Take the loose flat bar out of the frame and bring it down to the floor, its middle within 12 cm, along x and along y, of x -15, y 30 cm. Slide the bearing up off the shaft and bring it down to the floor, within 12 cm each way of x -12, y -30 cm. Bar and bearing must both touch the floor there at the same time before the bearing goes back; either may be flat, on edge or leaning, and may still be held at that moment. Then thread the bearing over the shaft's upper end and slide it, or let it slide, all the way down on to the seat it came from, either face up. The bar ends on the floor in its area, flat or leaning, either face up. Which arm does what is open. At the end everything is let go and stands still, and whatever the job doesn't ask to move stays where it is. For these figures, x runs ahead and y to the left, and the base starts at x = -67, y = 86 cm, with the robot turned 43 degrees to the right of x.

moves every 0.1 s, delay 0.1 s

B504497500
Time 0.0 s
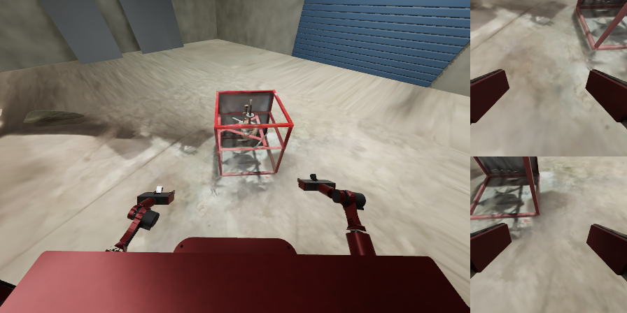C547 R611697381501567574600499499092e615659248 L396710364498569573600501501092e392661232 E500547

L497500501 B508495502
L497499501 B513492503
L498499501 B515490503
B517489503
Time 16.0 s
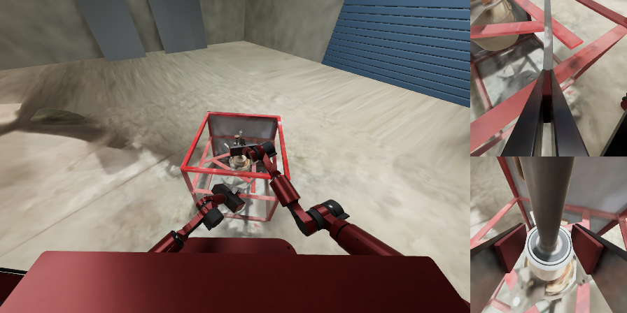C547 R509663417485557581598500519051e565631293 L508694353549569553573500432000e424658252 E500547

hold
hold
L500494500500500500514
L500488500499500500508
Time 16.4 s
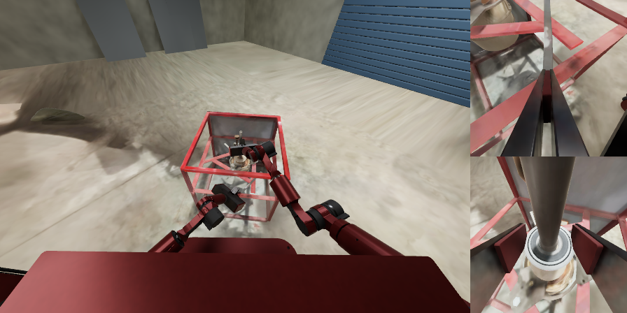C547 R509663417485557581598500519051e565631293 L508694353549569553573500432004e425658252 E500547

L505486506499500500514
L510487511500500500515
L510489512500500500512
L508494510500500500509
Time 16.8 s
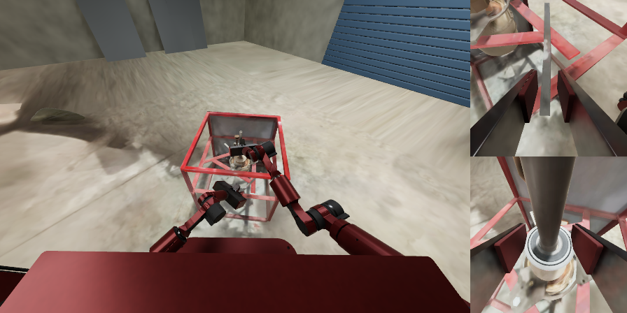C547 R509663417485557581598500519051e565631293 L510689355549570552573500432026e427657255 E500547

L504497506
hold
hold
hold
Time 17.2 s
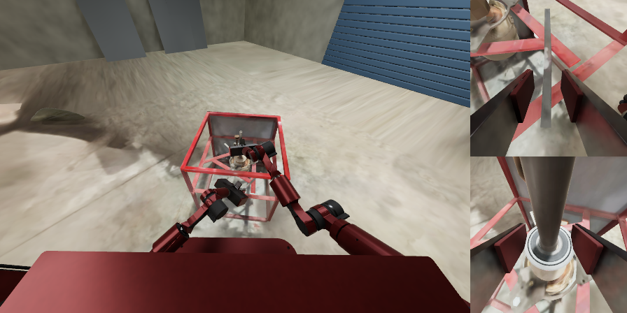C547 R509663417485557581598500519051e565631293 L511688357548570552573500432031e429656258 E500547

L503504503
L506509506
L508511509
L509512510
L508510508500501500500
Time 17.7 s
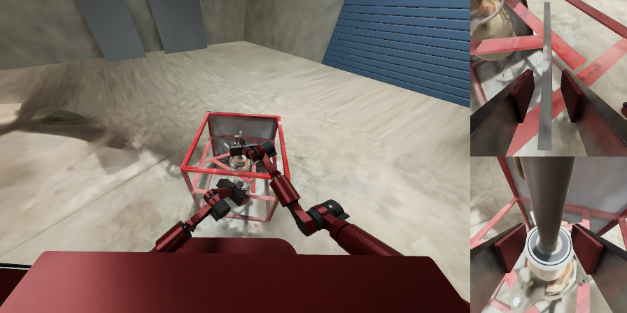C547 R509663417485557581598500519051e565631293 L514693359548570552573500432031e430655260 E500547

L506508506
L503503504500500500468
L500500501500500500468
L500500500500500500490
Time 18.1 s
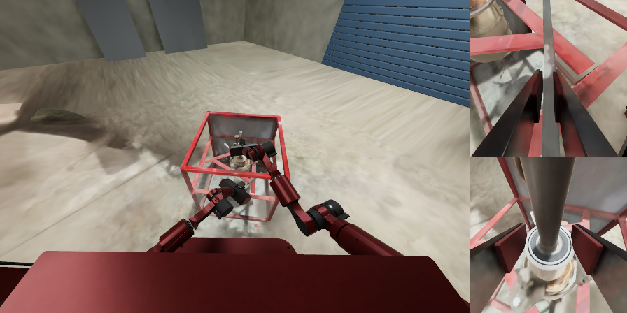C547 R509663417485557581598500519051e565631293 L516695362549570552573500432011e432654262 E500547

L500500500500500501490
L500500500500500501490
hold
hold
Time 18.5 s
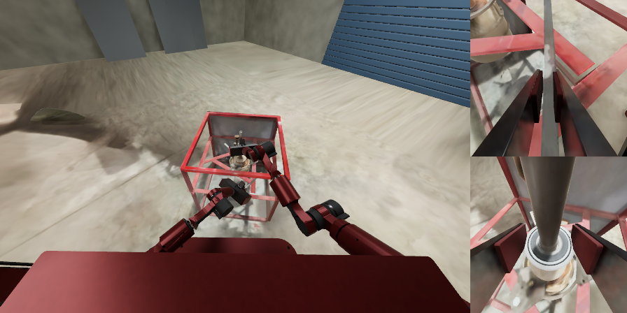C547 R509663417485557581598500519051e565631293 L516695362548571552573500432010e432654262 E500547

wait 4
R500494500 L500494499
R500489500 L500488498
R500481500 L497482492500502499490
R500474500 L495477486500504499490
R500467501 L488486473500510500490
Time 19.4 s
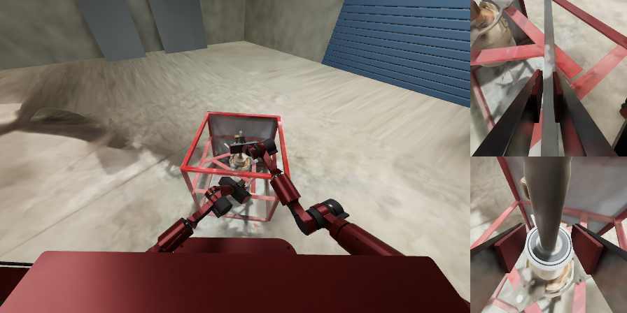C547 R509657417485557581598499519051e564630294 L516689360550570551572500430010e429654262 E500547

R500462501 L481498462500515500490
R500460500 L477502456500518500490
R500460500 L474503453500519500490
R500461500 L476503457499517500490
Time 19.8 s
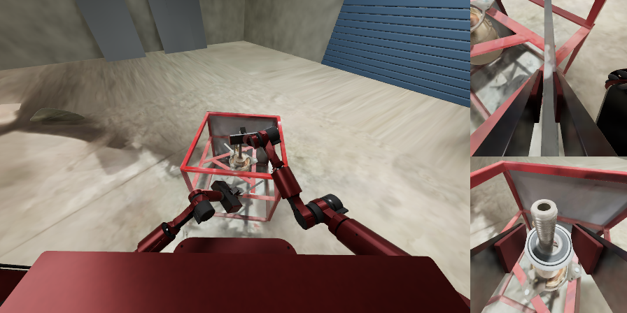C547 R509641417485557581598500519051e563626297 L508686344560570539553501415010e413658259 E500547

R500462500e489486505 L477503462500515500490
R499468500e488487503 L483503469500513500490
R499473500 L485504475500510501490
R500482500 L491501484500506500490e491501492
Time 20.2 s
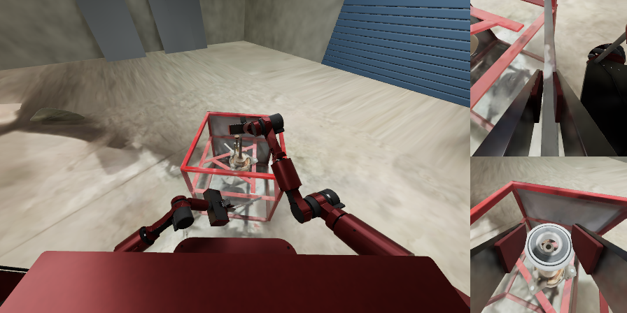C547 R508626417484557581598500519051e559620299 L500688328567570524534500406010e396659258 E500547

R500488500 L494501490499504500490e498502491
R500495500 L498500494
Re495499497
Re495500497
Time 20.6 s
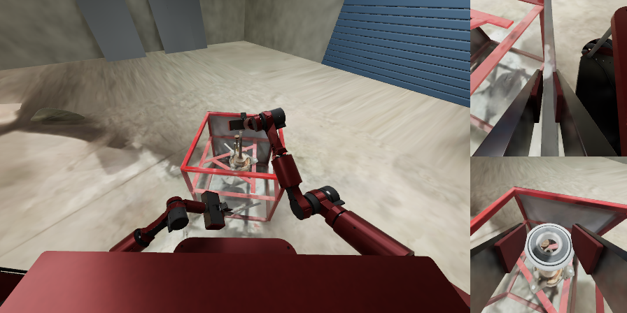C547 R509621417485557581598500519051e559618301 L498688324568570520528500404010e394659256 E500547

hold
hold
hold
hold
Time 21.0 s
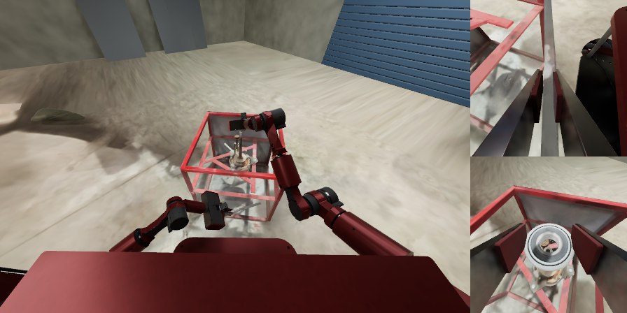C547 R509622417485557580598500519051e558619300 L498688324568570520528500404010e393659256 E500547

R507500499 L494505500
R513500498 L489509501500501501490
R524501498 L482516502500503502490
R532502496 L476521502500503502490
R542503495500501500490e515517493 L469525503500503503490
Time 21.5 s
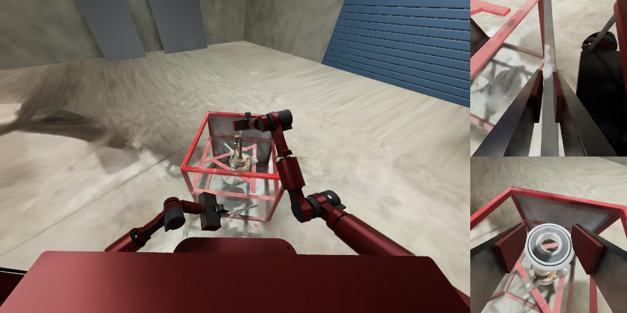C547 R516621416484556581598499519051e561622299 L492693324568571518526500403010e388658256 E500547

R550504494e518519492 L466528503499503504490
R557505493499502500490 L465529503499503504490
R562504494 L466529503500504503490
R563504494 L466529503499504503490
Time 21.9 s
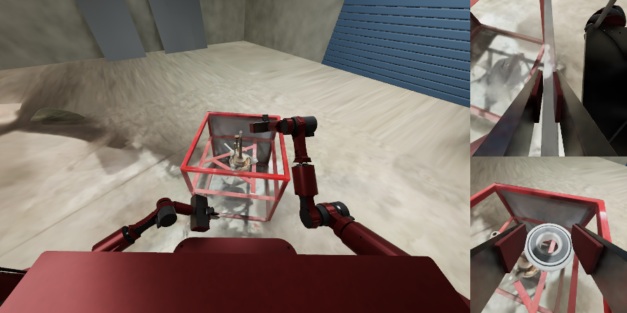C547 R538622413486557581598499518051e571629296 L478705325565575514520501402010e377655257 E500547

R564504493500502500490 L465529503499503504490
R563505492 L465528504500503504490
R563505493 L466529503499504503490
R561510493500501501490 L470525503499503503490
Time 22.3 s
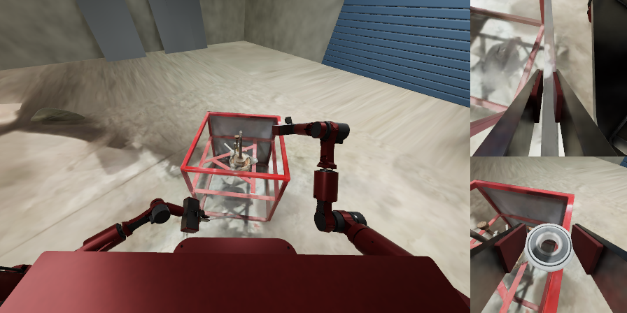C547 R565623411487557581599499517051e585636294 L463718326562578509514501401010e368652259 E500547

R561517493 L474521503499502503490
R554531494499502500490 L483514502
R545541495 L489509501500501501490
R532551496 L495504500
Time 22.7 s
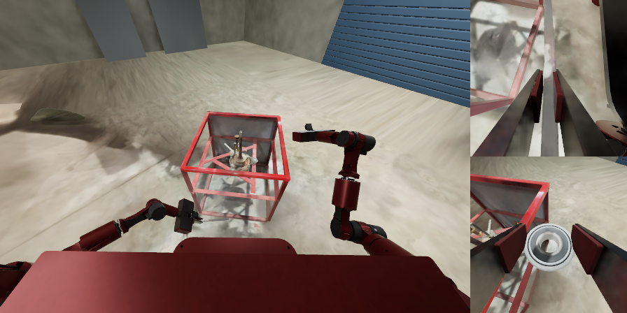C547 R589633408488557581599500515051e599642289 L454726326559580507511500401010e363649261 E500547

R521559497
R510563497
R502564498
R500565498
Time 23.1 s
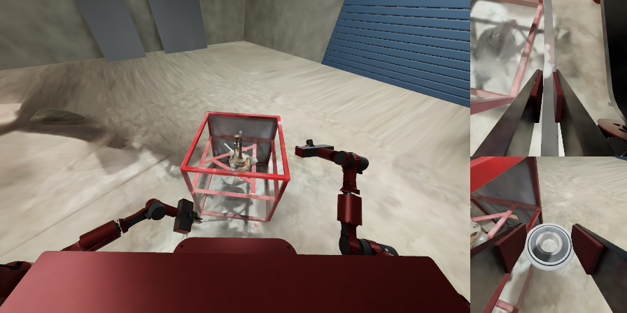C547 R597657408488557581599500514051e604650277 L453727327559580507511500401010e363649261 E500547

R500564498
R500564499
R500563499
R500563499
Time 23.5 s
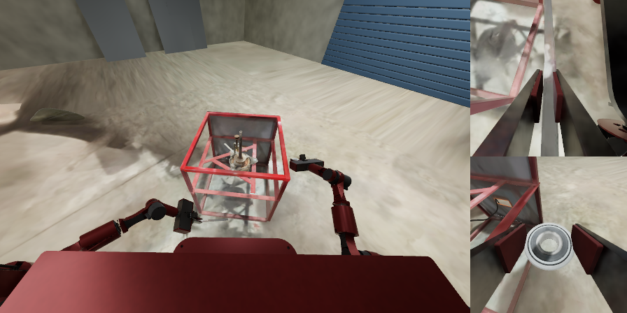C547 R596685408488557581599500515051e605653270 L453727327559580507511500401010e363649261 E500547

R501563499
R501557499
R501551499
R500541499
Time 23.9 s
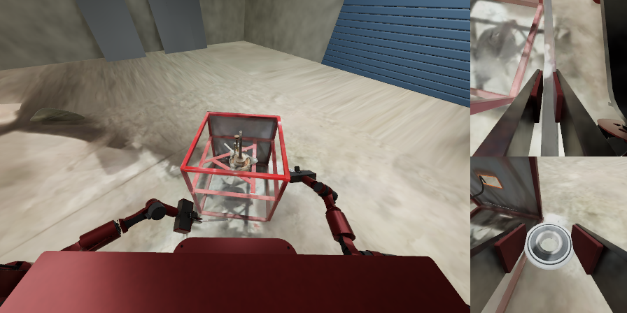C547 R596711407488557581599500515051e607653270 L453727327559580507511500401010e363649261 E500547

R500531500
R500522500
R500513501
R501506501
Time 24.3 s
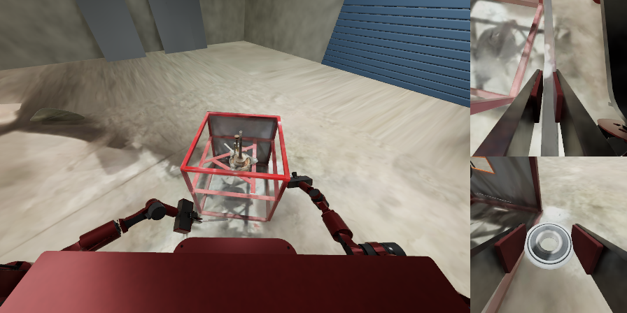C547 R596723407488557581599500515051e609651274 L453727327559580507511500401010e363649261 E500547

hold
hold
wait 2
R500507500e499507499 L500507500e500507499
R500514500e499514499 L500514500e500514499
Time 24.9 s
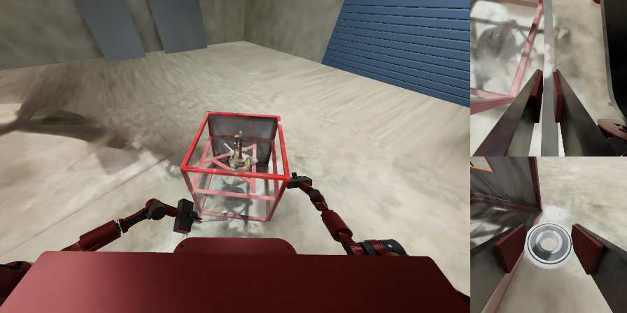C547 R597724407488557581599500514051e609651275 L453727327559580507511500401010e363649261 E500547

R499518500e500518499 L500518500e500518500
R499518500e500518499 L500518500e500517500
R500518500e500518499 L500518500e500517500
R500518499e500518499 L500518500e500517500
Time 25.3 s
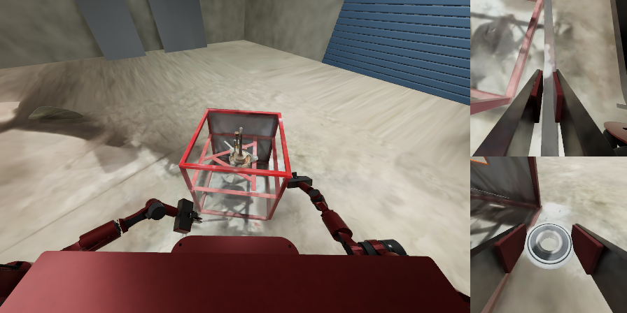C547 R597724408488557581599500514051e609651275 L453727327559580507511500401010e363649261 E500547

R500518499e500518499 L500518500e500517499
R500518500e500517500 L500518500e500518499
R499518500e500518500 L500517500e500518499
R500517500e500518500 L500517500e500517500
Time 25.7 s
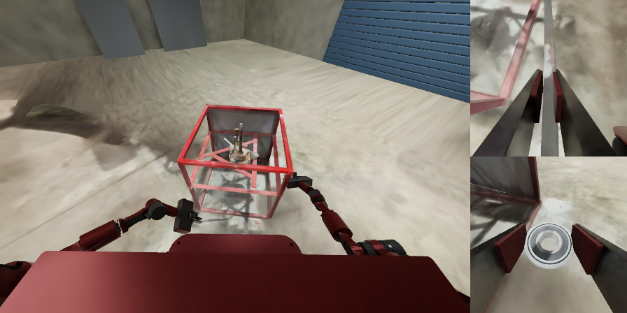C547 R597724408488557581599500514051e609651275 L453727327559580507511500401010e363649261 E500547

R500518500e500518500 L500518500e500517500
R500518500e500518500 L500518500e500517500
R500518500e500518500 L500518500e500518500
R500518500e500518500 L500518500e500518500
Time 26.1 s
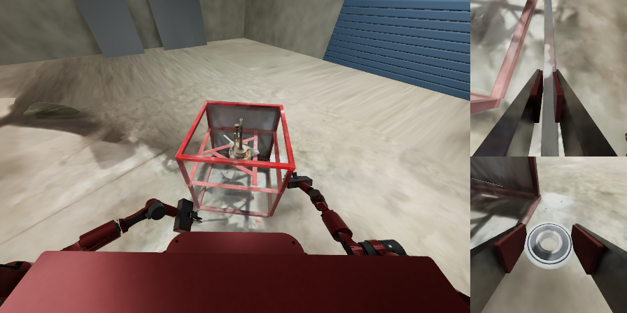C547 R597724407488557581599500514051e609651275 L453727327559580507511500401010e363649261 E500547

R499518500e500518500 L500518500e500517500
R500518500e500517500 L500517500e500517500
R500518500e500518499 L500517500e500518499
R500517500e500518499 L500518500e500518499
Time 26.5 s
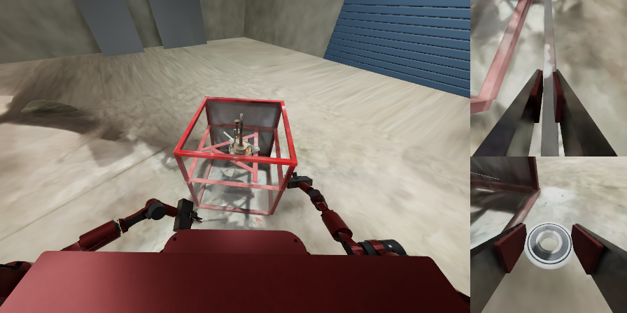C547 R597724407488557581599500514051e609651275 L453727327559580507511500401010e363649261 E500547

R499518500e500517499 L500518500e500517500
R499518499e500517500 L500518500e500517500
R500518500e500518499 L500518500e500518499
R500512500e500512500 L501511500e500512499
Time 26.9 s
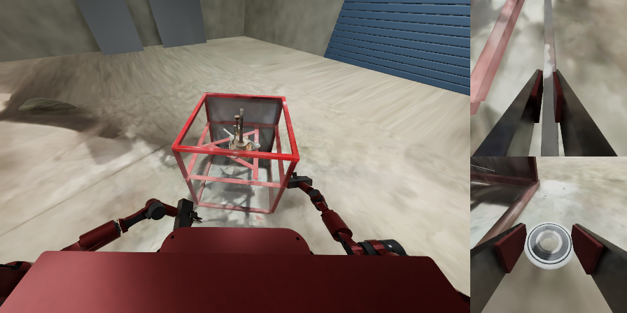C547 R597724407488557581599500514051e609650275 L453727327559580507511500401010e363648261 E500547

R500506500e500506499 L501506500e500506500
R500502500e500503499 L500503500e500503500
R500502500e500504499 L500503500e499503500
R500503500e500505499 L500503500e499504500
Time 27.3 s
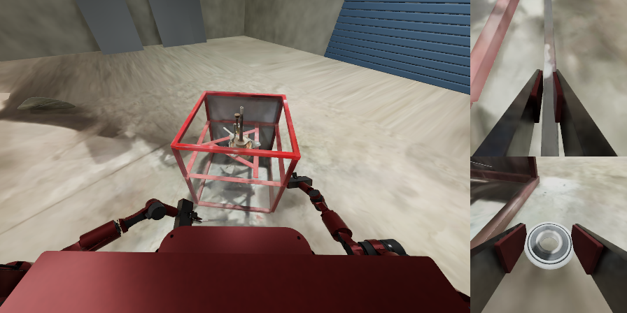C547 R597724407488557581599500514051e609651275 L452727327559581507511500401010e363649261 E500547

R500503500e501506498 L500502500e499505500
R500504500e500505499 L500503500e499504500
R500503500e500504499 L500503500e499503500
R499502500e500505498 L500503500e499504500
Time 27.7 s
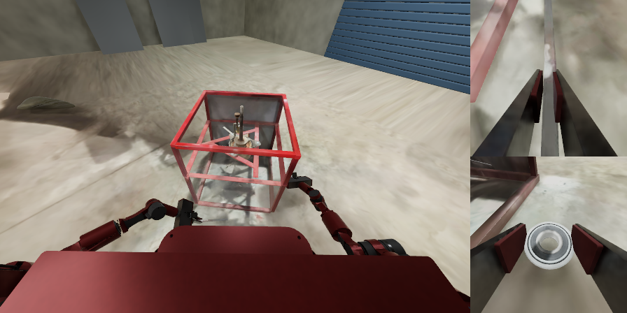C547 R597724407488557581599500514051e609651275 L453727327559580507511500401010e363649261 E500547

R500503500e500504499 L500504500e500504499
R500503500e500503499 L500503500e500503500
R500503499e500505499 L500502500e499504500
R500503500e501506498 L500503500e499504500
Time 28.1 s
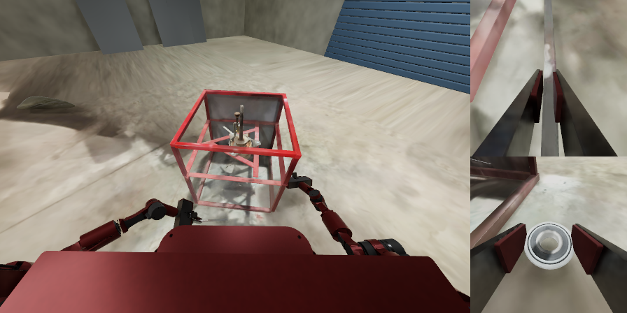C547 R597724408488557581599500514051e609651275 L453727327559580507511500401010e363649261 E500547

R500504500e500504500 L500504500e500504500
R500503500e500504499 L500503500e500503500
R499503500e500505498 L500502500e499504500
R500504500e500504499 L501503500e500504500
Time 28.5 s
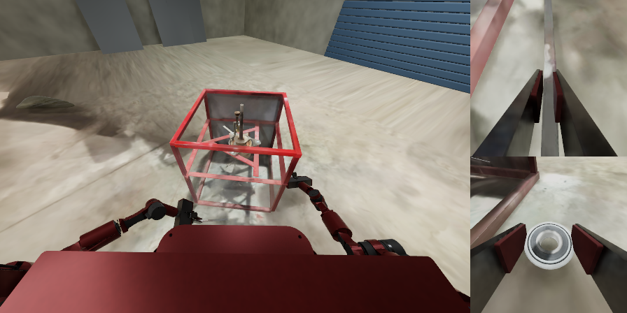C547 R597724408488557581599500514051e609651275 L453727327559580507511500401010e363649261 E500547

R500503500e500504499 L500503500e500503500
R500502500e500505498 L500503500e499504500
R500503499e500504499 L500504500e500503500
R500502499e500502499 Le500502500
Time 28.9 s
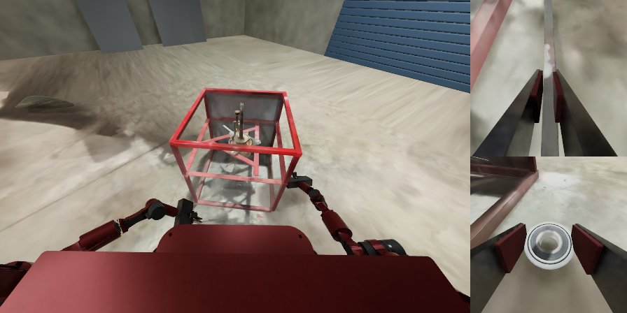C547 R597724408488557581599500514051e609651275 L453727327559580507511500401010e363649261 E500547

Re500502499 Le499502500
Re500502499 Le499501500
Re501502499 Le499502500
Re501502499 Le499502499
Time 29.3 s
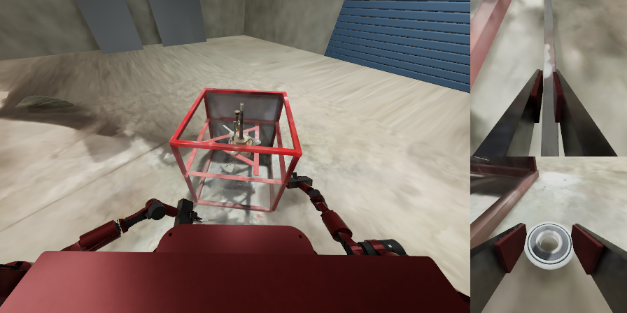C547 R597724407488557581599500514051e609651275 L453727327559580507511500401010e363649261 E500547

hold
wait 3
R499505500 L500503500
R500510501 L500506500
R501512500500501500490 L500506500
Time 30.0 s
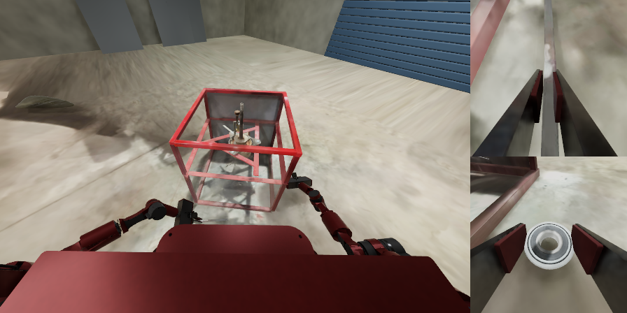C547 R597725407488557581599500515051e609651276 L453728327559581507510500401010e363649261 E500547

R500511500 L500506500
R500508500 L500504500500500500526
R500506501 L500501500500500500526
R500505501 L500500500500500500513
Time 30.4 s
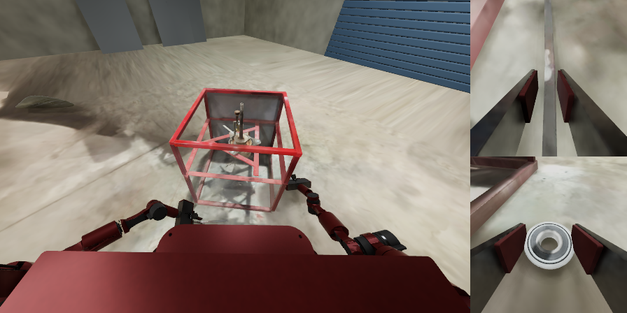C547 R597729407488557581599500514051e607650278 L452730327559581507510500401029e364649261 E500547

R500504500
R500503500
hold
hold
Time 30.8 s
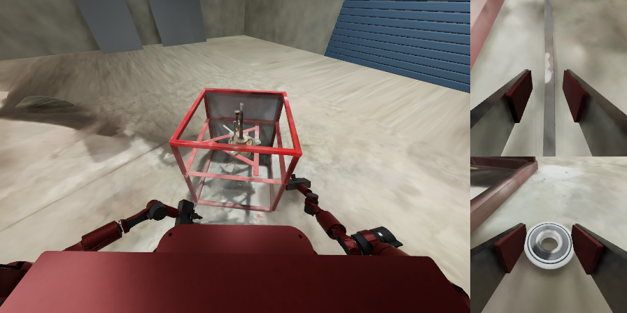C547 R597730408488557582599500514051e606649280 L452730327559581507510500401035e364649261 E500547

hold
R500502499
R500504500
R500503500
